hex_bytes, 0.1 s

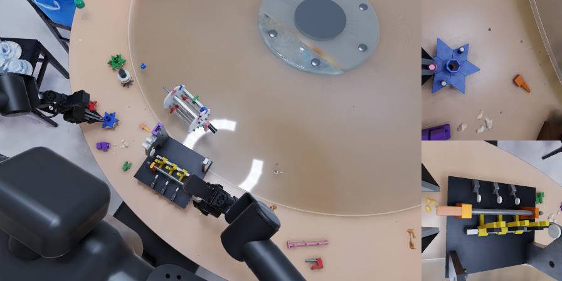R -30 857 87, -43 87 26, 51 0 86, 43. L -456 961 397, 47 88 2, 4 0 -100, 6. Camera 1010, 0 95 30, 100 0 0

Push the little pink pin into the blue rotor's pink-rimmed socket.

800800800800800800961800800800800800800FFF
